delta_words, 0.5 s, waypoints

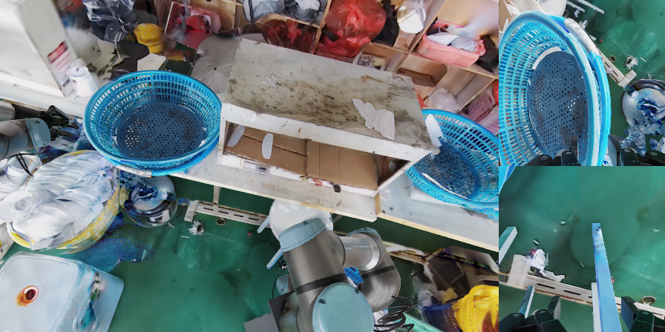R 399 1421 342, -15 85 50, -98 -5 -21, 70. L -518 745 585, 52 75 40, -60 66 -46, 36. Camera 1703, 11 83 55, 99 -13 0

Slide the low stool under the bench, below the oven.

R left 15 down 7 ccw 1 close 1 L tipaway 0 open 1
